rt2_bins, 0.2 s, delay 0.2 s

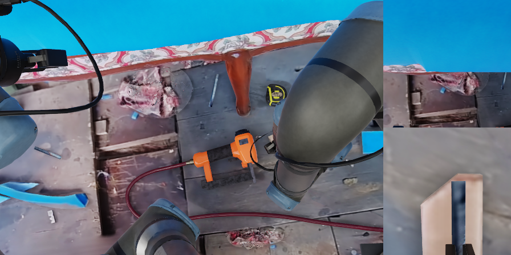R 385 -94 44, 3 0 -100, -41 91 -2, 9. L 381 365 654, 49 0 -87, 1 -100 0, 87. Camera -1 -11 1228, 37 16 -92, -2 -98 -18

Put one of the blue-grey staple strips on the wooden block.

0 128 128 123 128 128 130 255 128 128 128 128 128 128 1
